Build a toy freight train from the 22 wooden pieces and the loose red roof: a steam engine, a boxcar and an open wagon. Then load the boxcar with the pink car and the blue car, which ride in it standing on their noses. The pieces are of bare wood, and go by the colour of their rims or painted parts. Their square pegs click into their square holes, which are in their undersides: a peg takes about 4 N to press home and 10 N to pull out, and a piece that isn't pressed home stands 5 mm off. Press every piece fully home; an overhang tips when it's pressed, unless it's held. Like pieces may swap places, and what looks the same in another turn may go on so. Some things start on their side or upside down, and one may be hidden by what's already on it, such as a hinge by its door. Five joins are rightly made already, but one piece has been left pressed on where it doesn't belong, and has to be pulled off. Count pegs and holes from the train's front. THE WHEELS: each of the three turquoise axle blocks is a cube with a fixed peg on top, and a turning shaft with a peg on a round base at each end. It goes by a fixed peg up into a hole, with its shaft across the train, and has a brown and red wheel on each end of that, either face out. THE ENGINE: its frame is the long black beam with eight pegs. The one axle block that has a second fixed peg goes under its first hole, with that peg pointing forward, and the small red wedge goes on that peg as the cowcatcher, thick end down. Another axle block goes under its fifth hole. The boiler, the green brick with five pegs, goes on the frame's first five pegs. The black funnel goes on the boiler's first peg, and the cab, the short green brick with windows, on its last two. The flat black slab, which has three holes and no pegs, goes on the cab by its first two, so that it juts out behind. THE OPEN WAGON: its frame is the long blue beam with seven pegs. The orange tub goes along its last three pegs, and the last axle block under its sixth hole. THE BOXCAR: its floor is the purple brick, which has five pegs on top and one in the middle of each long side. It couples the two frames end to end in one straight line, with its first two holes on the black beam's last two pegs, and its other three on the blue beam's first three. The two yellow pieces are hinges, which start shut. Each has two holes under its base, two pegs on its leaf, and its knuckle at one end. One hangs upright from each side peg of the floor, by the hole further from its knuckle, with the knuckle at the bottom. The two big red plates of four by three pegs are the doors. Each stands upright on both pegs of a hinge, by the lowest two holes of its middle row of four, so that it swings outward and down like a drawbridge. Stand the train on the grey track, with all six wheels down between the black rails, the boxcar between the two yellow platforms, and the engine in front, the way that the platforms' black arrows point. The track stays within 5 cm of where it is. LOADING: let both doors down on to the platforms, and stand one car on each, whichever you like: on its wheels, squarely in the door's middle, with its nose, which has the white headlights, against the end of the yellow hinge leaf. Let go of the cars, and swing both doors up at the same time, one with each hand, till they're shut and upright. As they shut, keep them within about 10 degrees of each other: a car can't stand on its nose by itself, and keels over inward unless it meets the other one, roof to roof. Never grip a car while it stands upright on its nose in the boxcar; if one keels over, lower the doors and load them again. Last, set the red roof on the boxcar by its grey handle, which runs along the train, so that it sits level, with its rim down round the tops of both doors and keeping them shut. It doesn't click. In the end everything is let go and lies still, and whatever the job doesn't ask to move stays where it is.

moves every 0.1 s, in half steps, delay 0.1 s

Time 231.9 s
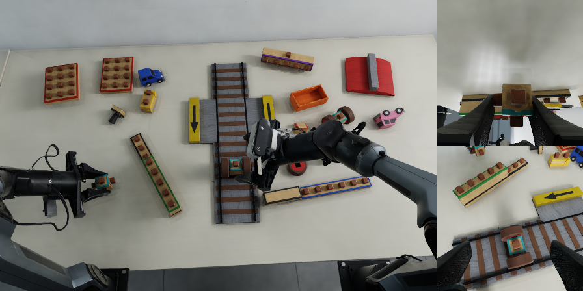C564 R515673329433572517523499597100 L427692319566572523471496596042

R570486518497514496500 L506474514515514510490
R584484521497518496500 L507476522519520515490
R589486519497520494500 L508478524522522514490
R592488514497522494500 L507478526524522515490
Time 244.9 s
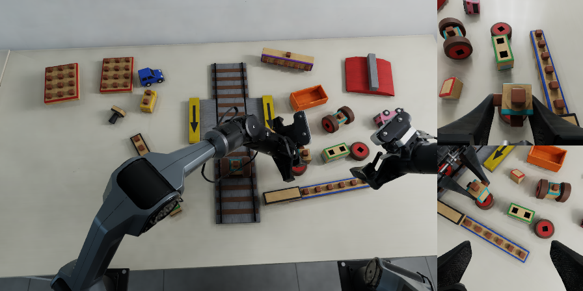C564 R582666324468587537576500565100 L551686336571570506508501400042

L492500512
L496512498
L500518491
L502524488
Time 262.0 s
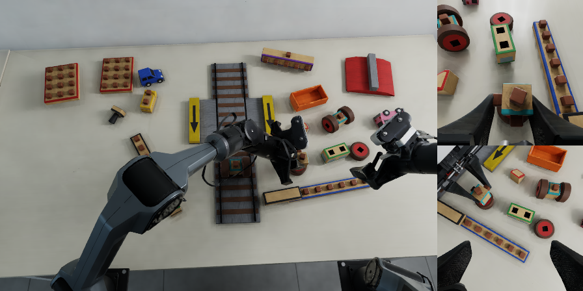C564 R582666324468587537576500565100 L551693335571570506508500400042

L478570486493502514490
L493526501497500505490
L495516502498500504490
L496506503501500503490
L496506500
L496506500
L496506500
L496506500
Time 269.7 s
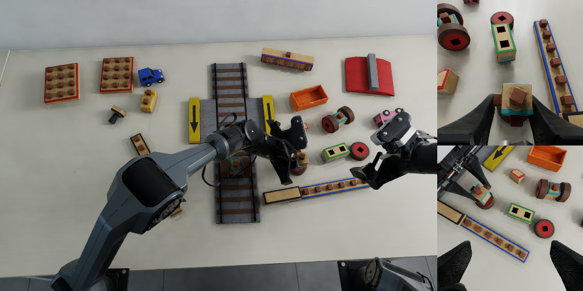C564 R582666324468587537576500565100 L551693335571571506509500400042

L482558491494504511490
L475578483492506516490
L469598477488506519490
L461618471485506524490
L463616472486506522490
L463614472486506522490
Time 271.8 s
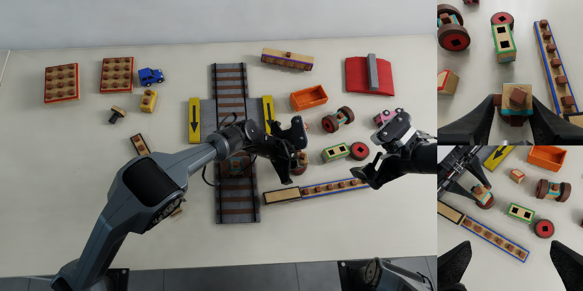C564 R582666324468587537576500565100 L551693335571571506509500400042

L497506501
L497504501
L497504501
L498506499
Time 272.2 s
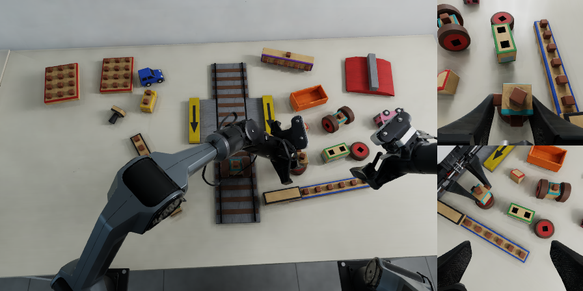C564 R582666324468587537576500565100 L551693336570571506508500400042

L498504499
L498504499
L497504501
L497504501
L497484501
L497462501
L495448509
L494434517
L494452515
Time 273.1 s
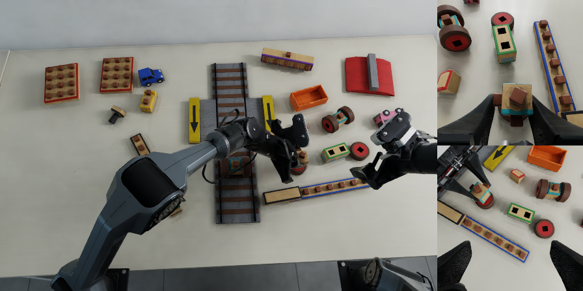C564 R582666324468587537576500565100 L551689336569572505508500400042

L495476509
L497496501
L499502497
L501508494501502498490
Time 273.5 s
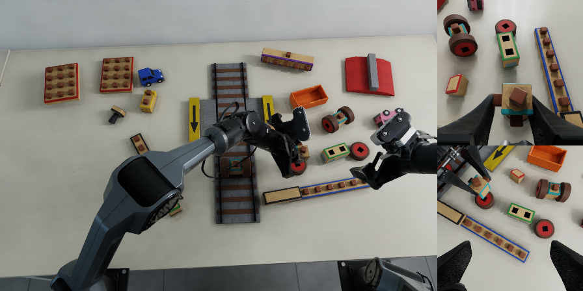C564 R582666324468587537576500565100 L550687337569572506508500400042

L504510493
L502508496
hold
hold
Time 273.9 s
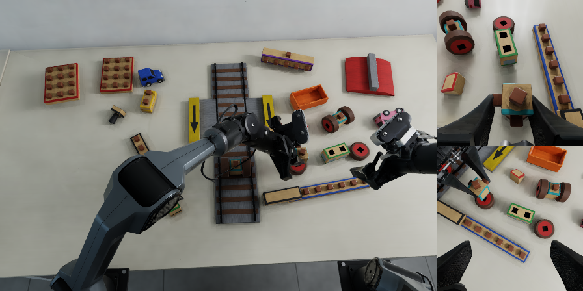C564 R582666324468587537576500565100 L550689336570572505507500400042

L502496501
L502496501
hold
hold
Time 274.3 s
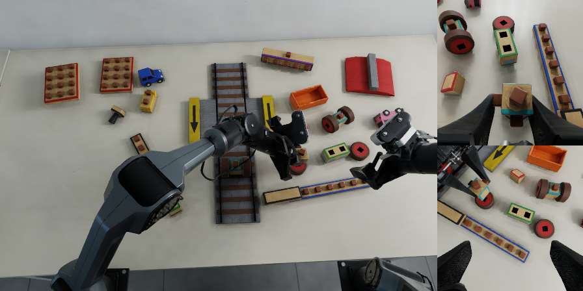C564 R582666324468587537576500565100 L550689337570571505507500400042

hold
hold
hold
hold
L501504498
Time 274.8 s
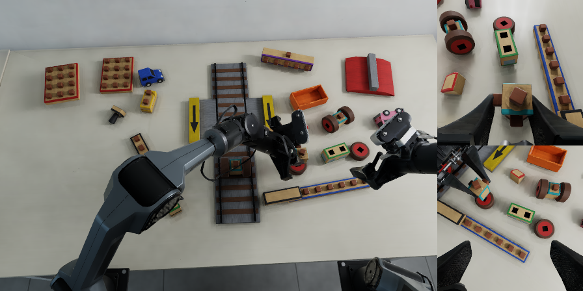C564 R582666324468587537576500565100 L550689337570571505508500400042

L502510496
L505514496
L504514497
L502514496
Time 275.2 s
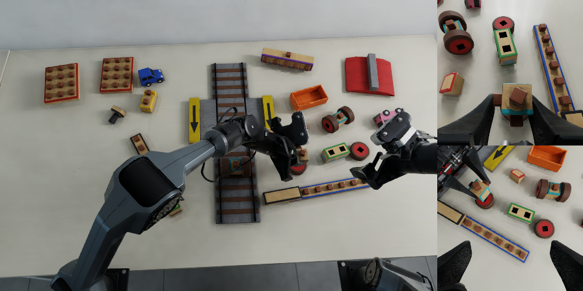C564 R582666324468587537576500565100 L551690336570571506508500400042

L500512496
L500510496
L502510496
L501508498
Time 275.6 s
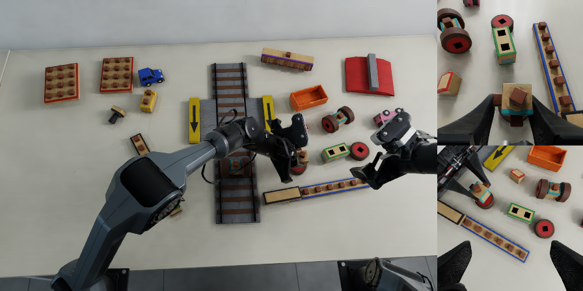C564 R582666324468587537576500565100 L551691336570571506508500400042

L501506498
L501506498
L501506498
L498506499
L498506499
L498506499
L500504500
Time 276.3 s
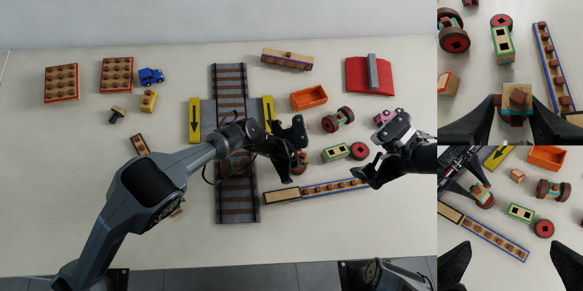C564 R582666324468587537576500565100 L551691335570571506508500400042

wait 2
L496504503
L495504504
L495504504
L496504503
hold
L499504502
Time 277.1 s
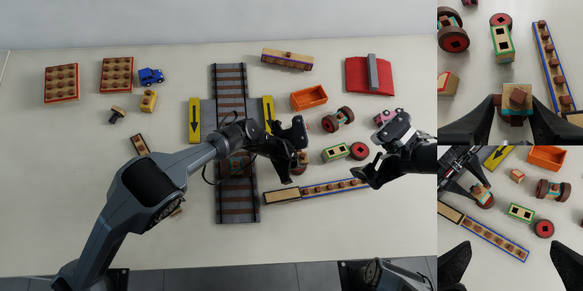C564 R582666324468587537576500565100 L551692335570571505507500400042

hold
hold
hold
hold
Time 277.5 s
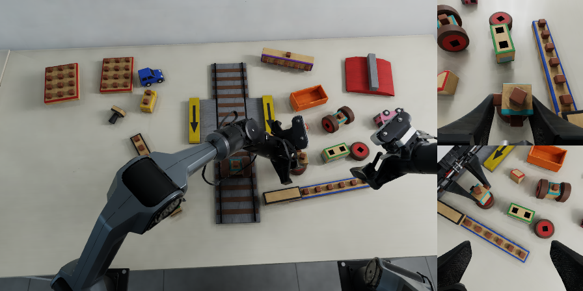C564 R582666324468587537576500565100 L551692336570571505508500400042

hold
hold
hold
hold
L499496502
L497492501
L497494501
L497494501
L499496502
L499498502
L499498502
L499498502
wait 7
L500502500
hold
L500504500
L500506500
L500508500
L501510498
L500510496
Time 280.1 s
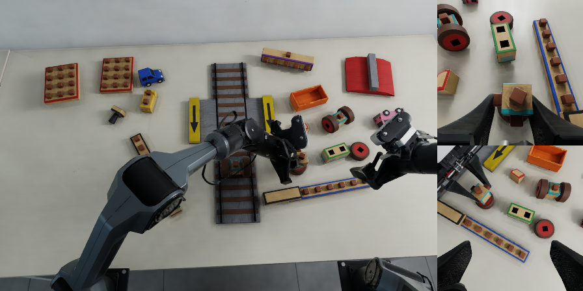C564 R582666324468587537576500565100 L551693336570571505507500400042

L500510496
L501512494
L499512493
L495528493497500505490
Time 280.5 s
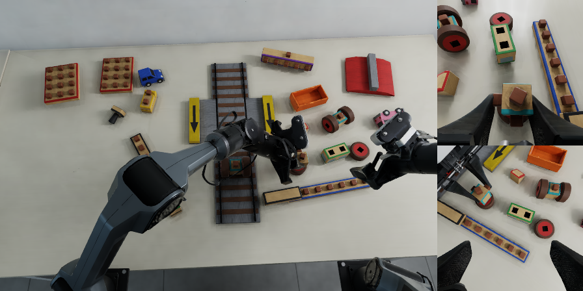C564 R582666324468587537576500565100 L551693336571570505507500400042

L490540493496502507490
L482562486494502512490
L475582478492504516490
L469602473487506520490
L461622466485506524490
L463620467487506525490
L463618467488506523490
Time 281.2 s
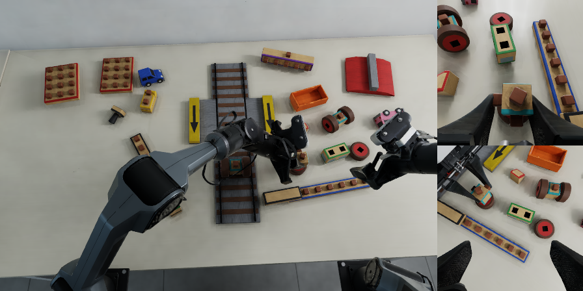C564 R582666324468587537576500565100 L551693336571570505507500400042

L463618467486504522490
L463618467488504523490
L478574482493502514490
L493528496497500505490
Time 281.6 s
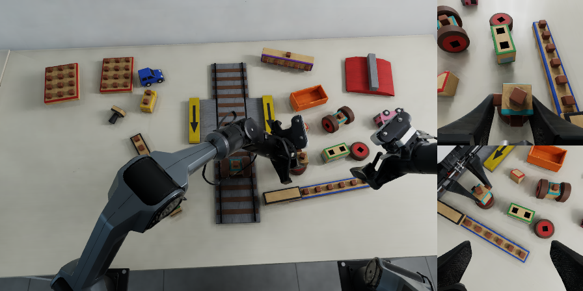C564 R582666324468587537576500565100 L551693336571570505507500400042

L495520497498498504490
L499508497499498502490
L497508496
L497508496
L497508496
L497510496
L497508496
L497508496
L497508496
L497508496
L497508496
L497508496
L497508496
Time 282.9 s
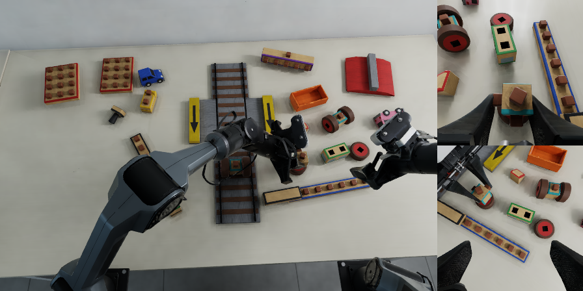C564 R582666324468587537576500565100 L551693336571570505508499400042

L496508498
L496508498
L496506498
L496506498
L496508498
L496506498
L496508498
L497486501
L497464501
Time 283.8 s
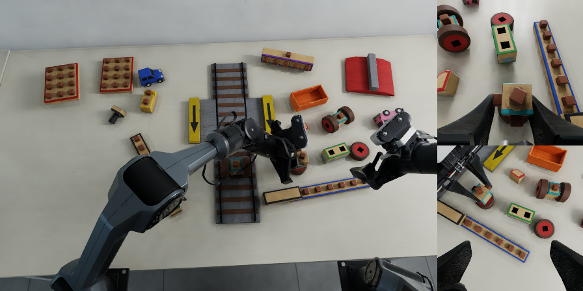C564 R582666324468587537576500565100 L551693336571570505508500400042

L494450508
L494438517
L499452511
L500474504
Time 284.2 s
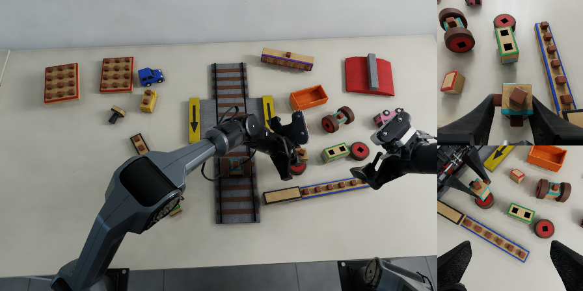C564 R582666324468587537576500565100 L550688338569572506508500400042

L504492497
L505498494
L507504490
L508506488
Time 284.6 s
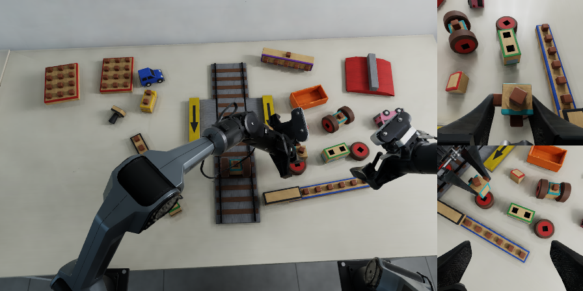C564 R582666324468587537576500565100 L550689337569572506508500400042

L506504492
L507500495
L508498497
L508496497
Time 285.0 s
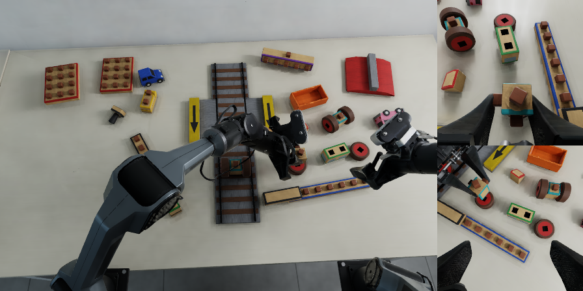C564 R582666324468587537576500565100 L549690337569572505508500400042

L508496497
L508494497
L508494497
L508494497
L505494498
L504496500
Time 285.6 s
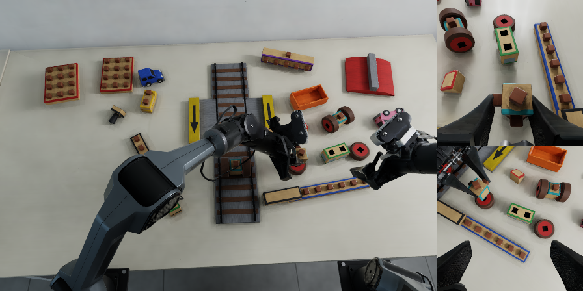C564 R582666324468587537576500565100 L550689336570571505508499400042

L502496501
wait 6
L503504499501502498490
L501510498
L502516496
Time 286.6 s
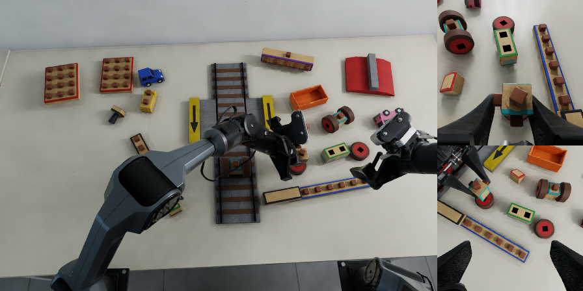C564 R582666324468587537576500565100 L551689336571570505507500400042

L499516497
L498516495
L498514495
L498512495
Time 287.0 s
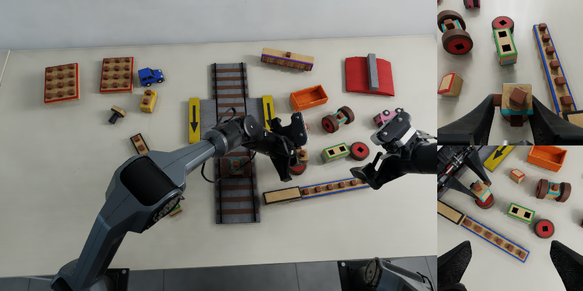C564 R582666324468587537576500565100 L551691336571570505507500400042

L498512495
L498510495
L498510495
L498510495
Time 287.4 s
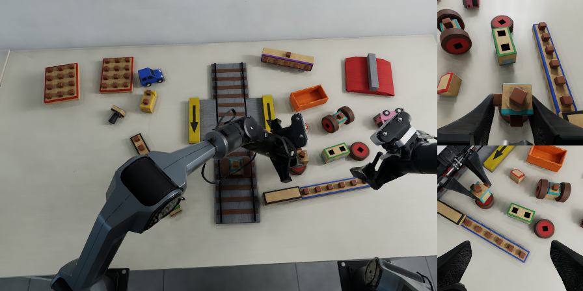C564 R582666324468587537576500565100 L551691336571570505507500400042

L497508496
L497508496
L496508498
L497508496
L497508496
L497508496
L497508496
L497508496
L496506498
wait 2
